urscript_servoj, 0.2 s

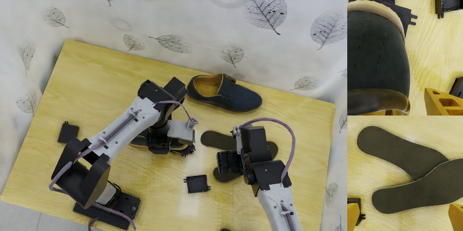R joints 26 72 51 -51 1 0, 238 -111 118, 29 14 -95, 44 -90 0, 87. L joints -19 91 66 -75 14 56, 206 118 108, -23 -17 -96, -93 -26 27, 35. Camera 29 23 1051, 27 9 -96, 32 -95 0
servoj([0.4582, 1.2507, 0.8968, -0.8885, 0.0117, 0.0068]) # right
rq_move(18) # right
servoj([-0.3375, 1.5837, 1.1532, -1.3145, 0.2401, 0.9697]) # left
rq_move(160) # left

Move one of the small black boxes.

servoj([0.6094, 1.2244, 0.8560, -0.9048, 0.0526, 0.1505]) # right
rq_move(17) # right
servoj([-0.3343, 1.4980, 1.1651, -1.3242, 0.2416, 0.9731]) # left
rq_move(157) # left
